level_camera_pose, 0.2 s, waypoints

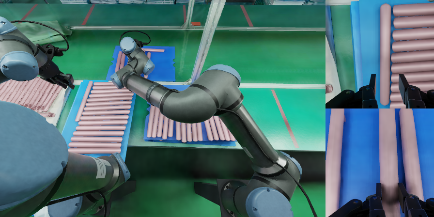R -165 690 711, 2 88 48, 100 0 -4, 25. L -476 532 405, 1 100 8, 100 -1 -7, 34. Camera 733, -1 89 46, 100 1 0
R459672428502588548600500496025 L381633351501600508600499493034

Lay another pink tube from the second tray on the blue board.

R459673428502588548600500496000 L381633352501600508600499493033
